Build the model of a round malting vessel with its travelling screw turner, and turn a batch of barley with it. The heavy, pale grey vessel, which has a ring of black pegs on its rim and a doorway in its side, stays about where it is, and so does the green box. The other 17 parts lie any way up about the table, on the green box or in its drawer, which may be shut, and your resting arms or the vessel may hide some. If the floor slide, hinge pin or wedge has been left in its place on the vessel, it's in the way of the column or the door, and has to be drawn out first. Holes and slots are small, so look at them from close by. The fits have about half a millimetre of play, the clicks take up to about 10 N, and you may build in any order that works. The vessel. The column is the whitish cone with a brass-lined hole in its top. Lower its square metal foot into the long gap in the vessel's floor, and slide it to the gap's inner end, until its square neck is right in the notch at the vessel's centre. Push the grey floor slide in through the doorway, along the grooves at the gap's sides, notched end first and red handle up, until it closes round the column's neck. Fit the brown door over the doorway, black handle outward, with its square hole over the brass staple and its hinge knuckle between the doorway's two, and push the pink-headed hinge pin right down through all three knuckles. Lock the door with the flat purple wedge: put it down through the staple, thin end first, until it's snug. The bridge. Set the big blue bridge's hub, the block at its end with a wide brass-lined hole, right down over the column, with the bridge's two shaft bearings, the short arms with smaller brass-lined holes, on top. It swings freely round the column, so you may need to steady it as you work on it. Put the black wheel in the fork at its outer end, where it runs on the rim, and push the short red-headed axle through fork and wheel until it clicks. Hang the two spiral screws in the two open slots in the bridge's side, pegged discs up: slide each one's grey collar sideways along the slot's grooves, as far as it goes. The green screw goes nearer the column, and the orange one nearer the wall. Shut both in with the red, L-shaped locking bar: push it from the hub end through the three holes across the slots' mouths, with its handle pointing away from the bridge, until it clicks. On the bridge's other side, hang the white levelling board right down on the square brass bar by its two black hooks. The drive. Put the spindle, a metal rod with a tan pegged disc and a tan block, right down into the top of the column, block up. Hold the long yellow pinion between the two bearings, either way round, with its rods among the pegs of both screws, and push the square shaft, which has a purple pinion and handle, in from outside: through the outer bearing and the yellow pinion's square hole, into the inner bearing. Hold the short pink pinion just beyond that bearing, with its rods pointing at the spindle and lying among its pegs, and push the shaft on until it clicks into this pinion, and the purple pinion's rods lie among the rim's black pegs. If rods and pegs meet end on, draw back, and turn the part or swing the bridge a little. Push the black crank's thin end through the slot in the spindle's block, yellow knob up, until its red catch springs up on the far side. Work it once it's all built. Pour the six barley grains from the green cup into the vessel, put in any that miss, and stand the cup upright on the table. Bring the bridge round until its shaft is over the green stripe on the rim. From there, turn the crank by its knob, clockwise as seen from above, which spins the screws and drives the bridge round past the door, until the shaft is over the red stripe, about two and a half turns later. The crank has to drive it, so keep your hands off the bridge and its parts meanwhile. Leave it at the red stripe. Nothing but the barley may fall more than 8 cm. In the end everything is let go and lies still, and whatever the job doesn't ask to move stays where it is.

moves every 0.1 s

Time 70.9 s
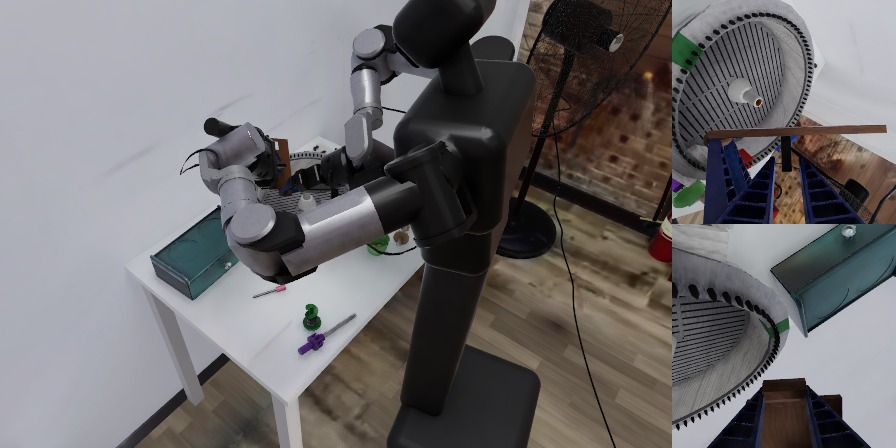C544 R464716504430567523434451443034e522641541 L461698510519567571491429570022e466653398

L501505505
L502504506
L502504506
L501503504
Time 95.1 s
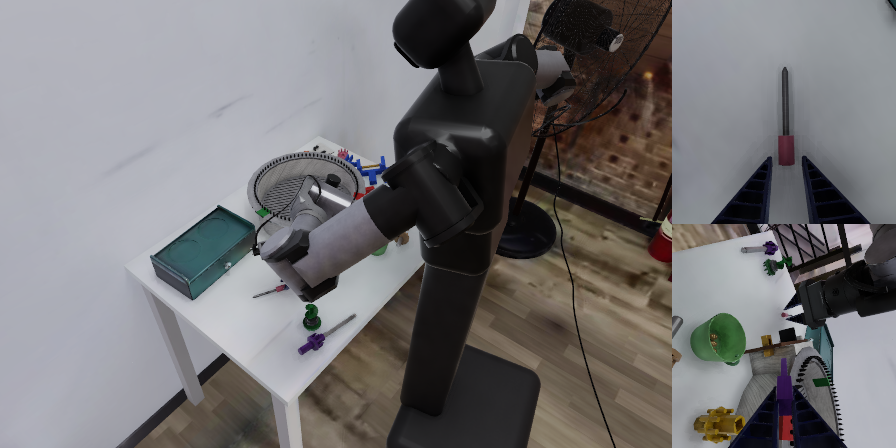C544 R534726511431532435455411503012e634657547 L462757459458589485466500594027e478677407

L497506498
L497506498e496494502
L497506498e495493503
L496503498
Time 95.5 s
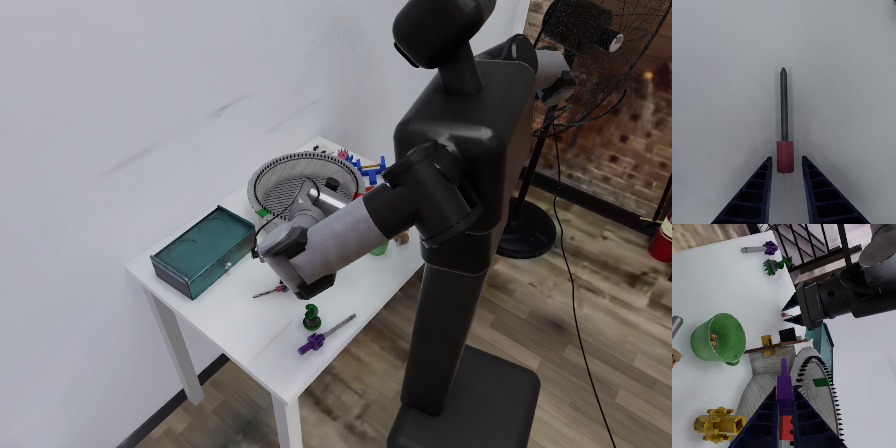C544 R534726511431532435455411503012e634657547 L461760459458589485466500594027e477676408

L499501498
L499500499499500500473
L499500499499500500473
L500500499500501500487
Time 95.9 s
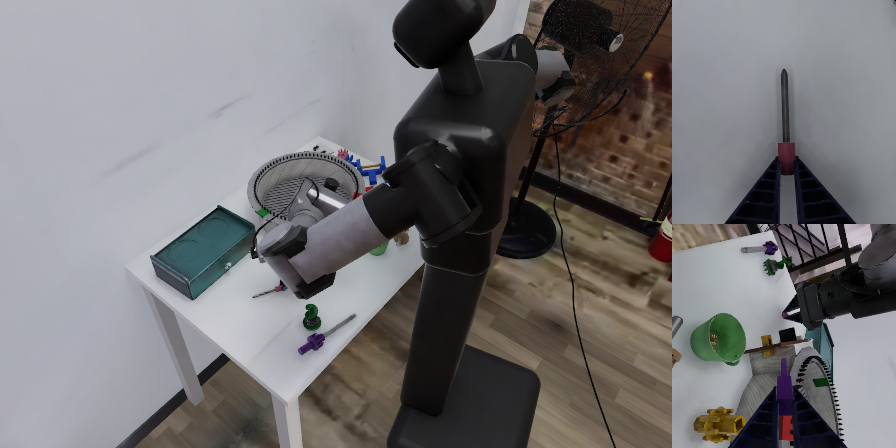C544 R534726511431532435455411503012e634657547 L461760459458589485466500594013e477675408

L501500499500501500488
L500500499500500500488
hold
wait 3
L500488500
